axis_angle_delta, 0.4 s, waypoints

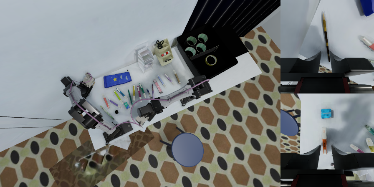R 29 37 21, -7 23 -97, 94 35 1, 40. L 361 408 18, 25 -23 -94, -83 -55 -8, 34. Camera -23 149 1023, 20 -10 -98, -44 -90 1

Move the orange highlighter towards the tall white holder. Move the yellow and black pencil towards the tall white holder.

right position: -0.1 -1.4 -1.0; rotation: -0.84 0.08 -0.53 2.8; gripper: 3.5
left position: -0.2 -0.7 -0.6; rotation: -0.67 0.71 -0.24 1.2; gripper: 2.9
